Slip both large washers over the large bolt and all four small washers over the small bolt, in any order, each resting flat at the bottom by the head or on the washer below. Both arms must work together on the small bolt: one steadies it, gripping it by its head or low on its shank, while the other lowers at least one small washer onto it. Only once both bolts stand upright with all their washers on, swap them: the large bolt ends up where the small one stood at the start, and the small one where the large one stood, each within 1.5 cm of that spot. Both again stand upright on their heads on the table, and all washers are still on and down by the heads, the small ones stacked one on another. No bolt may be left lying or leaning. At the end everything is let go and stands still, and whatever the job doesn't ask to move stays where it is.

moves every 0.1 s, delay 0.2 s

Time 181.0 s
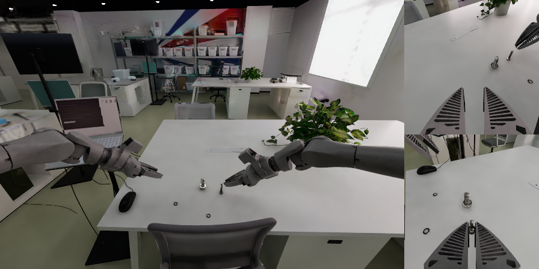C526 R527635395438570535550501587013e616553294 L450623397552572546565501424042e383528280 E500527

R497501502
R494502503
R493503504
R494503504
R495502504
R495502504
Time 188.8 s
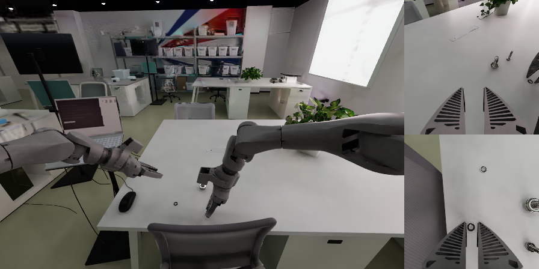C526 R505649367471596504518501598023e588546316 L450623397552572546565501424042e383528280 E500527

R498501499
R498501499
R498501499
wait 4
R499503500
R499506500
R499506500
R499506500
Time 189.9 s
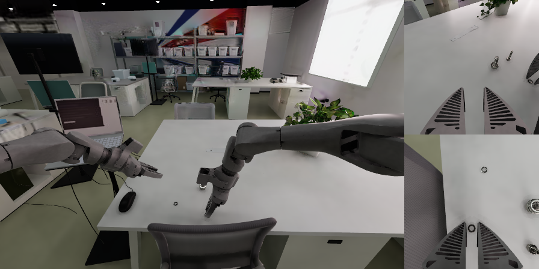C526 R504650367471596504517501598023e588547316 L450623397552572546565501424042e383528280 E500527

R499504500
R500504501
R501503501
R501502501
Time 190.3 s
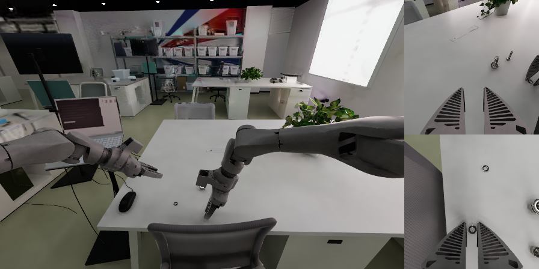C526 R504652367471596504517501598023e588548316 L450623397552572546565501424042e383528280 E500527

hold
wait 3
R500501501501501500495
R500501501501501500495
R500500500500500500495 B500500500
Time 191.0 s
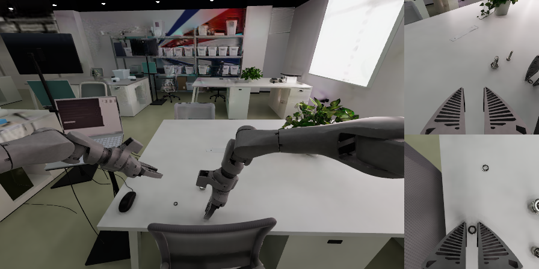C526 R504652367471596504517501598023e588548316 L450623397552572546565501424042e383528280 E500527

R500500500500500500495
R500500500500500500495
R500500500500500500495
R501500500500500500495
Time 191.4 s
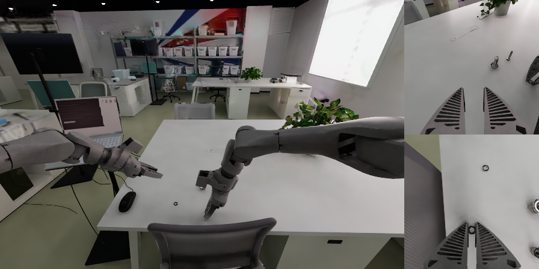C526 R504652367471596504517501599014e588548316 L450623397552572546565501424042e383528280 E500527

R501500500500500500495
R500500500500500500495
R501494501500500500508
R501489501
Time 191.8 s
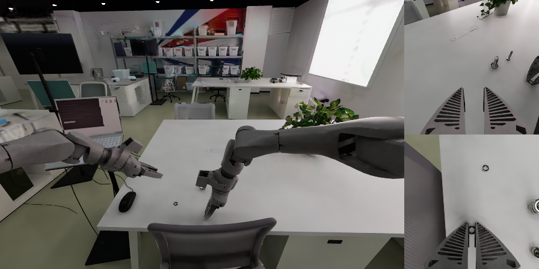C526 R504652367471596504517501599013e588548316 L450623397552572546565501424042e383528280 E500527

R507480507501503503500
R513474512501505506500
R523476523502508511500
R528480529503511514500
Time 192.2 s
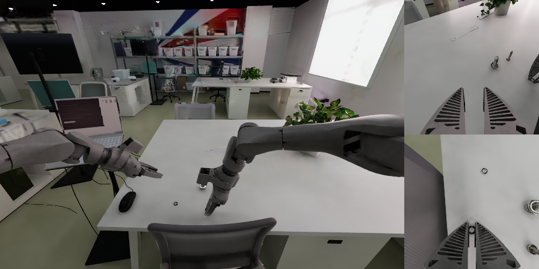C526 R505648368469595505518500598013e591547315 L450623397552572546565501424042e383528280 E500527

R533484530504512515500
R534486529504512515500
R534486529505512515500
R533486528505512515500e529515466
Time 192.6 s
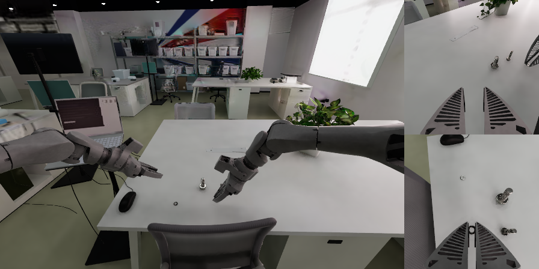C526 R515640379453587515531500595013e606547306 L450623397552572546565501424042e383528280 E500527

R529489524505511513500e522514471
R528496518503509510500
R515499518503507507500
R503499519503505506500
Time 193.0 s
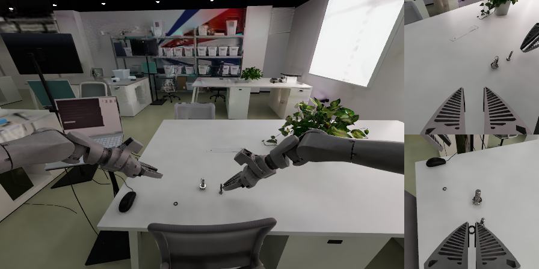C526 R526635389441575529544500590013e616552295 L450623397552572546565501424042e383528280 E500527

R496502512501503503500
R494502507
R493500503
R496500502
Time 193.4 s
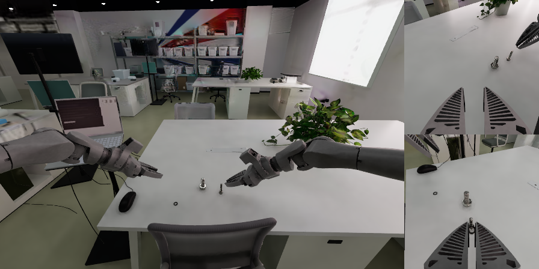C526 R528635395438571535549500587013e617554293 L450623397552572546565501424042e383528280 E500527

R497499501
R498499501
hold
hold
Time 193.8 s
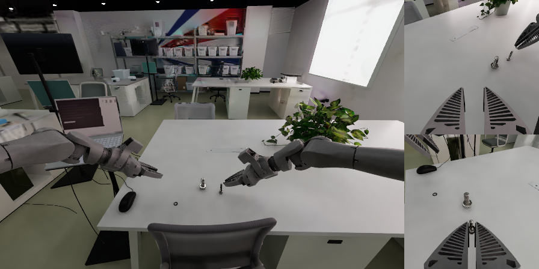C526 R527635396438570535549500587013e616554294 L450623397552572546565501424042e383528280 E500527

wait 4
R498502501
R495503501
R493503502
R493502503
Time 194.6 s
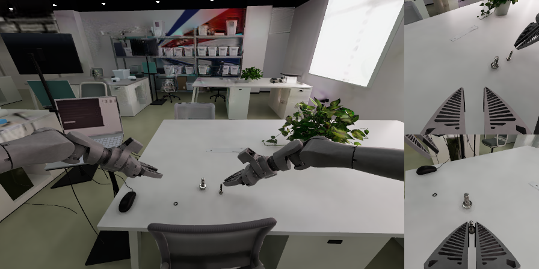C526 R526635396438570535550500587013e616554294 L450623397552572546565501424042e383528280 E500527

R494502504
R494502504
R495502503
R495501503
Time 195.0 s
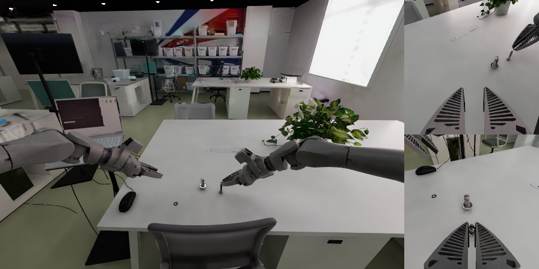C526 R524636397438570535550500587013e614555296 L450623397552572546565501424042e383528280 E500527

R496501502
R496501502
R496501502
R496501502
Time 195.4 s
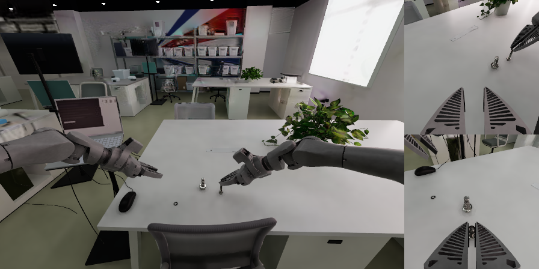C526 R522636398438570535550500587013e613556297 L450623397552572546565501424042e383528280 E500527

R498501502
hold
hold
hold
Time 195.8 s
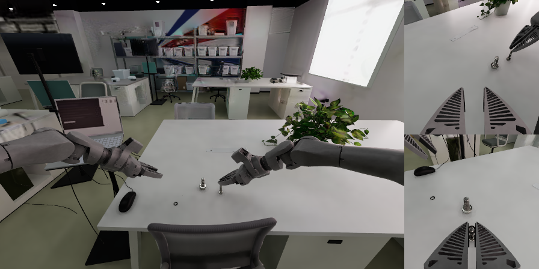C526 R521637399438570535550500587013e612556298 L450623397552572546565501424042e383528280 E500527

hold
R500500500499500498500
R499500500497500496500
R500500501496500494500
R500500501496499493500
R499500500496499492500
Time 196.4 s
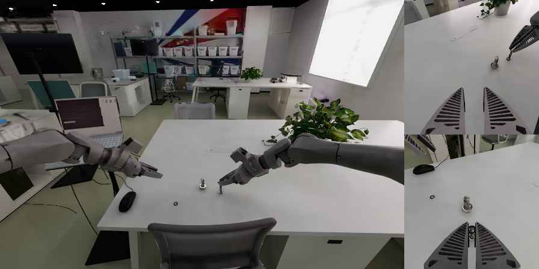C526 R521637399440572534550501587013e611555299 L450623397552572546565501424042e383528280 E500527

R499500501495500491500
R499501501495500491500
R499501500495500491500
R500501500495499491500
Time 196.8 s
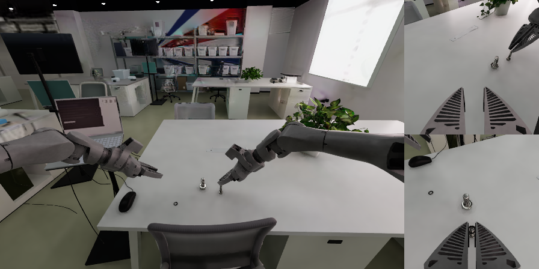C526 R521637399449581528550501587013e604551306 L450623397552572546565501424042e383528280 E500527

R499500500496499492500
R499499502497500493500
R501501501497500493500
R502503501498500494500
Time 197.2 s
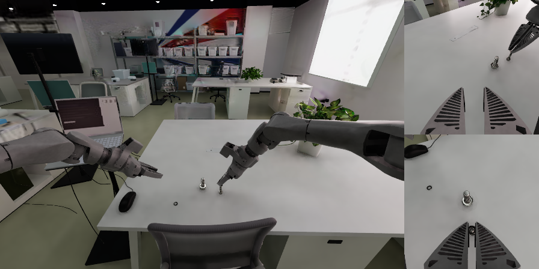C526 R520638399458588523550502587013e596548312 L450623397552572546565501424042e383528280 E500527

R501503502498499495500
R502505501498499496500
R501505502
R502508501500500498500
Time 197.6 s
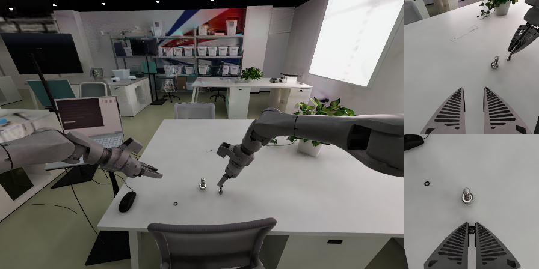C526 R520640399464591519550502587013e590547315 L450623397552572546565501424042e383528280 E500527

R503511500
R503514500499500497500
R503513501499500497500
R500509499
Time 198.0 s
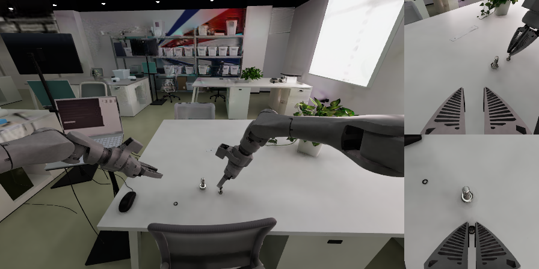C526 R520642399466592518550501587013e588547316 L450623397552572546565501424042e383528280 E500527

R502508499
R502505499500500499522
R502503500500500499522
R501502500500500499514
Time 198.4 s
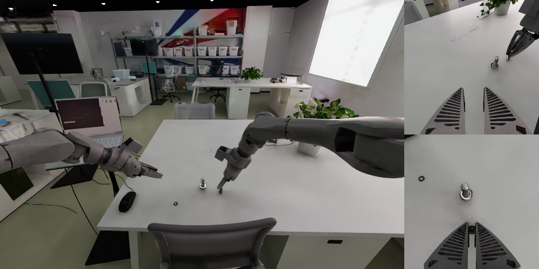C526 R520645399467593518550501587017e586548317 L450623397552572546565501424042e383528280 E500527

R502502499
R502502499
R503502500
R502502500
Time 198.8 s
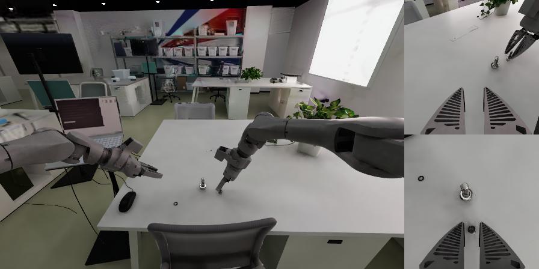C526 R520645399467593518550501587033e586549317 L450623397552572546565501424042e383528280 E500527

R502501500
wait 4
R500495500
R500490500
R499477501
R499467501
R491468500501499501500
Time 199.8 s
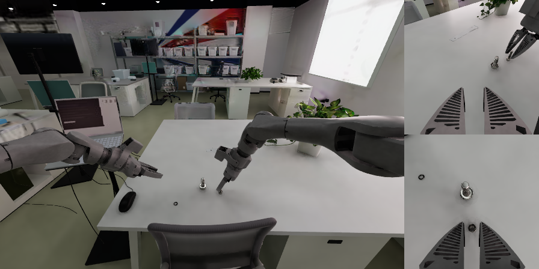C526 R521644398469593517550501587033e586547317 L450623397552572546565501424043e383528280 E500527

R484474498
R471488494500498501500
R460498490500496501500
R450506486500495501500
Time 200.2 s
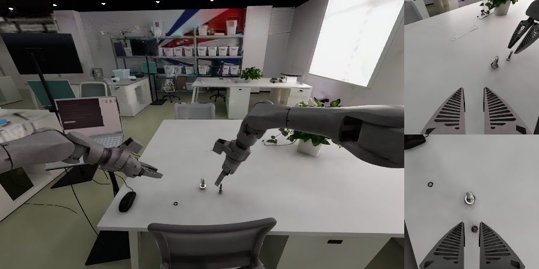C526 R518635397468593517549501587033e586543318 L450623397552572546565501424043e383528280 E500527

R446511483500495500500
R443513481499495500500
R443512480499495501500
R443512481499495501500
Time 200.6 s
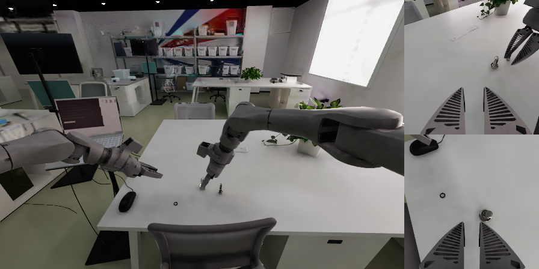C526 R499637393468593516543500590033e575545320 L450623397552572546565501424043e383528280 E500527

R444512481499495501500
R450512483500495501495
R456511486500495501495
R469515490500497501495
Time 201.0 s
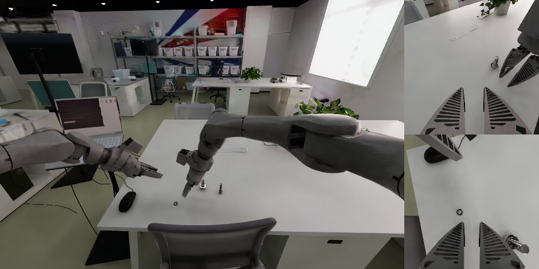C526 R479642386466593513538501593032e560549320 L450623397552572546565501424043e383528280 E500527

R477518492500498501495e479515492
R489515496500499500495
R493510494
R496505498
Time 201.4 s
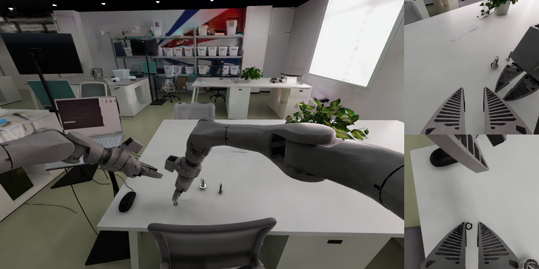C526 R469647383466593512534500594024e551553318 L450623397552572546565501424043e383528280 E500527

R497503499
R498501500
R498501500
R498500500
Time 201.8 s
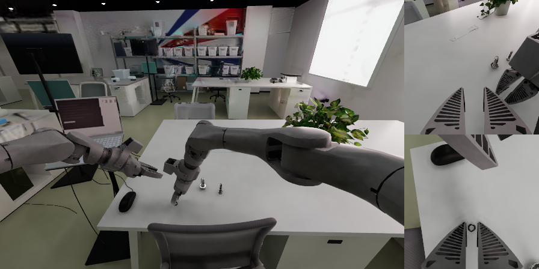C526 R468649382466593512534501594023e550554317 L450623397552572546565501424043e383528280 E500527

hold
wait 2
R499503500
R498506500
R498507500
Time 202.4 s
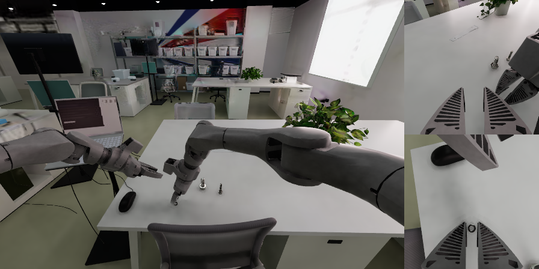C526 R467649382465593512534501594023e550554317 L450623397552572546565501424043e383528280 E500527

R498506500
R499504500
R500503500
R500503500
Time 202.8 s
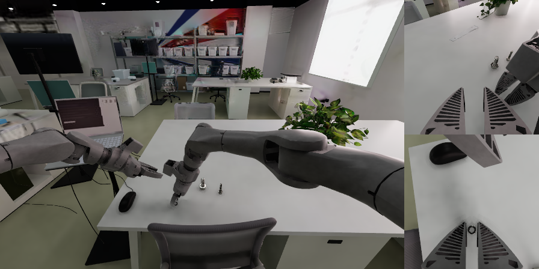C526 R467651383465593512534501594023e548555316 L450623397552572546565501424043e383528280 E500527

R500502500
hold
hold
hold
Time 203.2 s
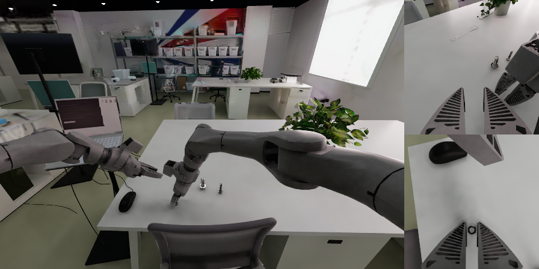C526 R467652383465593512534501594023e548556316 L450623397552572546565501424043e383528280 E500527

hold
R500501500500500500495
R500501500500500500495
R500501500500500500495
R500501500500500500495
R500501500500500500495
R501501500500500500495
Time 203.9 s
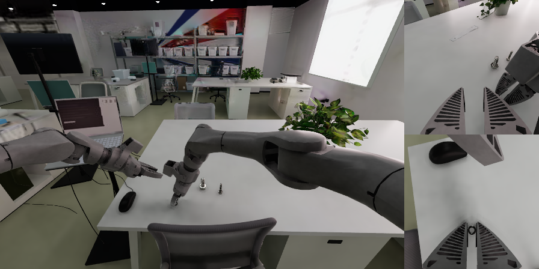C526 R466652383465593512534501594017e548556316 L450623397552572546565501424043e383528280 E500527

R501501500500500500495
R501501500500500500495
R501501500500500500495
R501501500500500500508
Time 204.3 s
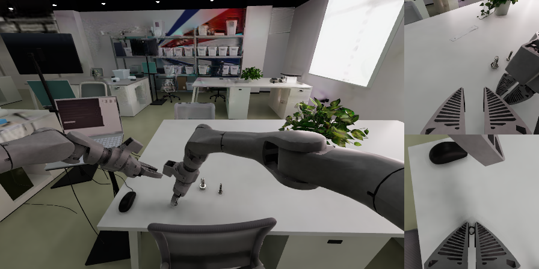C526 R466652383465593512534501594012e548556316 L450623397552572546565501424043e383528280 E500527

hold
hold
hold
hold
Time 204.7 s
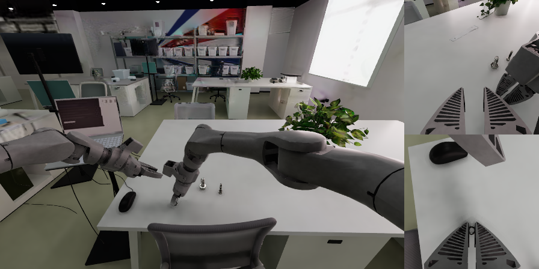C526 R466652383465593512534501594012e548556316 L450623397552572546565501424043e383529281 E500527

hold
R502495500 L505501501
R502490500 L510503501
R512482503500502502500 L523507501
R521474508502503504500 L533511502
R540478512503504507500 L546514502
R552484513504505509500 L554517502
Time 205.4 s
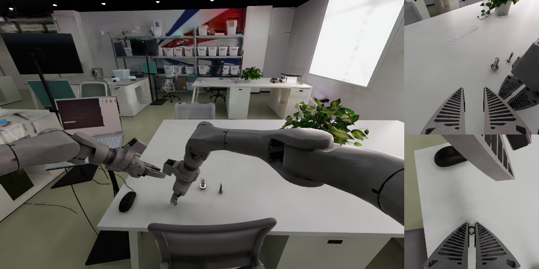C526 R466649381464593511533501594012e551555317 L453624398552572547566501425043e384529282 E500527

R560489513504506510500 L558518501
R560490511504505510500 L558518501
R559490512504505510500 L552517501e518523522
R559489512504505511500e561511465 L546515501e518523519
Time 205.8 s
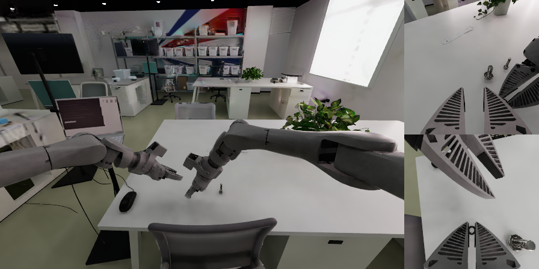C526 R485642385453586519538500593012e581557315 L474630401552572547566501425043e390535291 E500527

R559488512505506511500e555511461 L536518498
R561494507504506510500 L529514498
R557493508504505509500 L518506500
R553491510505505508500 L511505499
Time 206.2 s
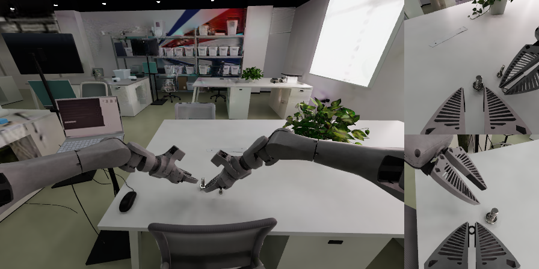C526 R506637389442577527543501590012e604560302 L491635402552572546566501425043e396541298 E500527

R543492509504504506500 L505504499
R536494508504503505500 L503503499
R522496511503503504500 L501503499
R512500512502503503500 L500502499
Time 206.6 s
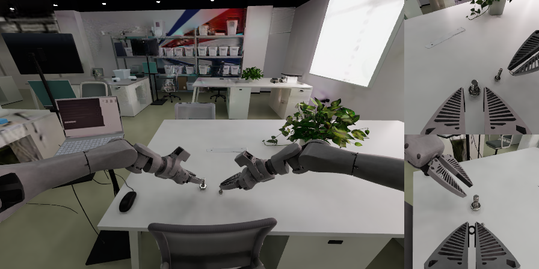C526 R523635391435569534547501588012e616560291 L495636402552572546565501424043e398543300 E500527

R502500510e497508499 L500502499
R497500506e495507501 L500502499
R496503501
R498502501
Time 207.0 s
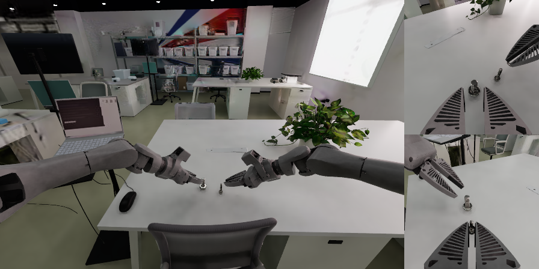C526 R527634395434565538550500587012e617561288 L495636402552572546565501424043e398543300 E500527

hold
hold
hold
R501499502
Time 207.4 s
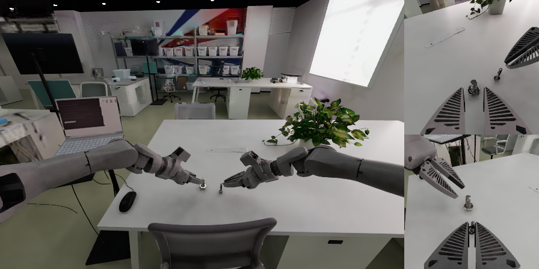C526 R526635395434565537550501587012e616562289 L495636402552572546565501424043e398543300 E500527

R500499502
R500498501
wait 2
R499500502
R497501504
R494501505
R493501504
R493501505
R494501505
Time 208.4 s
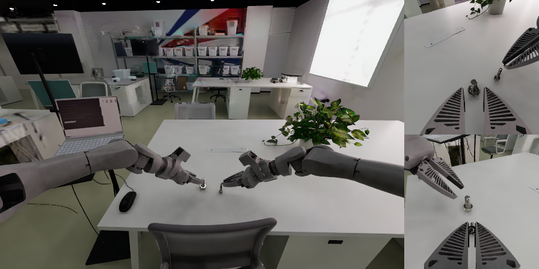C526 R525636396434565537550501587012e615563290 L495636402552572546565501424043e398543300 E500527

R495501505
R496501504
R496500504
R496500504
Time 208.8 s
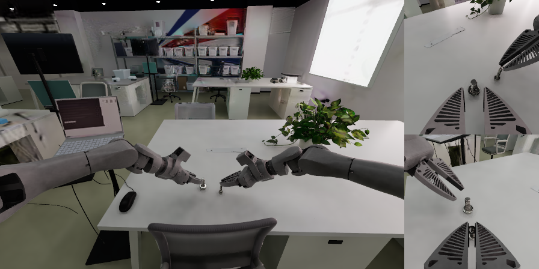C526 R522636397434565537550501587012e613564291 L495636402552572546565501424043e398543300 E500527

R496501504
R497501504
R498500502
R500500501
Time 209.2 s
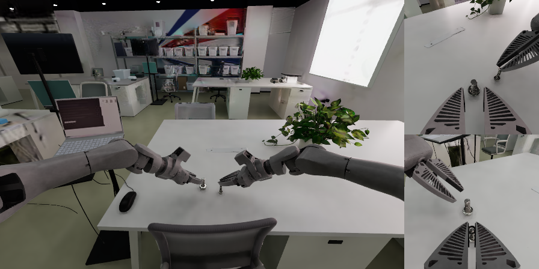C526 R521637398434565537550501587012e612564292 L495636402552572546565501424043e398543300 E500527

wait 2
R500500501499500498500
R499501501498500496500
R498500501497499494500
R499500501496499493500
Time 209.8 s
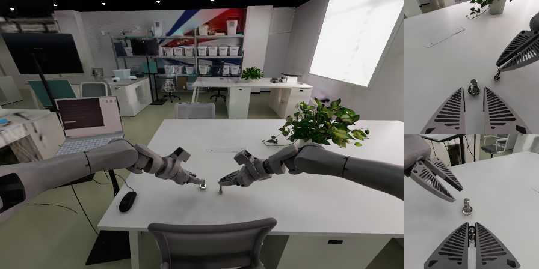C526 R521637399435567537550501587012e611564294 L495636402552572546565501424043e398543300 E500527

R499500501495500492500
R498500501495500491500
R498500501495500491500
R499500501495500491500
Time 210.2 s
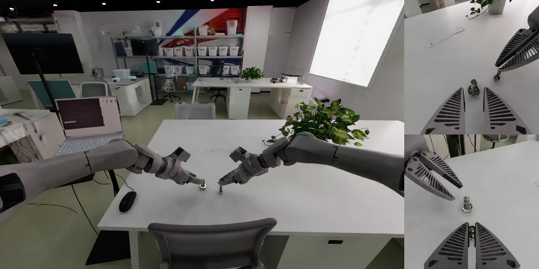C526 R521637399441574533549501587012e608561298 L495636402552572546565501424043e398543300 E500527

R499500500495500492500
R498500501496500493500
R498501501496500493500
R499501500496499494500
